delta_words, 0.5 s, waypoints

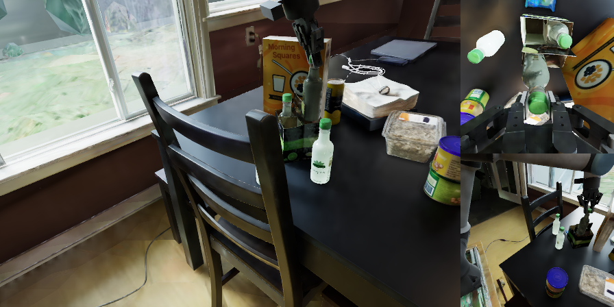R 188 206 736, 31 95 6, -17 0 99, 24. Camera 482, -4 53 84, 100 8 0

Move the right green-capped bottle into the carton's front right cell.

R right 1 down 102 near 2 tipaway 0 close 24
